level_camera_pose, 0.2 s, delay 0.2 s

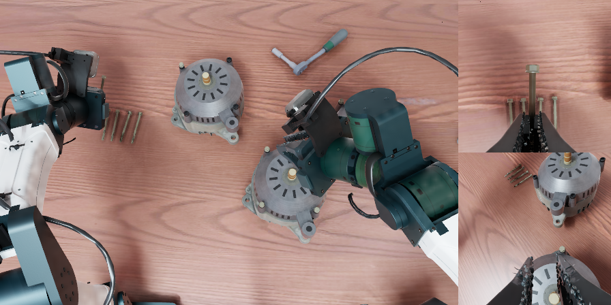R 42 671 260, -67 60 44, 65 18 74, 18. L -299 787 412, 17 76 62, 98 -5 -22, 3. Camera 921, -6 93 35, 100 7 0
R511668315433560544565518574018 L425697353517576562598495478003

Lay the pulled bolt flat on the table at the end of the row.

R519675305446565553574507567018 L418706353510586550599498484000
